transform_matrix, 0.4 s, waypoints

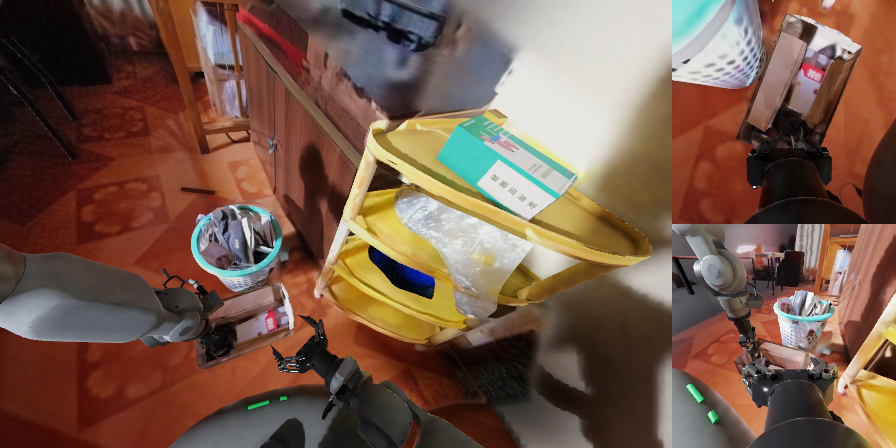R 334 -40 231, 68 53 -50, 61 -79 0, 96. L 385 169 80, 8 -1 -100, -80 -59 -6, 24. Camera 181 -17 909, 56 -25 -79, -18 -97 18
right matrix: 0.392 0.614 0.685 0.334 0.304 -0.789 0.534 -0.040 0.868 -0.001 -0.496 0.231; gripper: 0.096
left matrix: 0.592 -0.802 0.078 0.385 -0.804 -0.594 -0.012 0.169 0.056 -0.055 -0.997 0.080; gripper: 0.024

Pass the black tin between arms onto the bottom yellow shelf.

right matrix: 0.391 0.615 0.685 0.334 0.304 -0.788 0.535 -0.040 0.869 -0.001 -0.495 0.231; gripper: 0.097
left matrix: 0.593 -0.802 0.077 0.389 -0.804 -0.595 -0.012 0.169 0.056 -0.055 -0.997 0.030; gripper: 0.023
